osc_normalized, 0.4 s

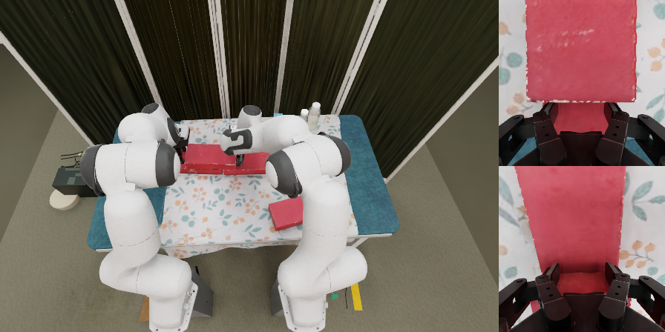R 564 1 68, -1 18 -98, -100 4 2, 60. L 572 264 80, 1 -18 -98, -100 2 -1, 59. Camera -142 -38 1136, 53 -1 -85, -1 -100 0

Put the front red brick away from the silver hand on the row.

[0.000, -0.124, 0.012, 0.004, -0.003, 0.001, -0.41, 0.001, 0.122, 0.015, 0.002, 0.001, 0.005, -0.39]
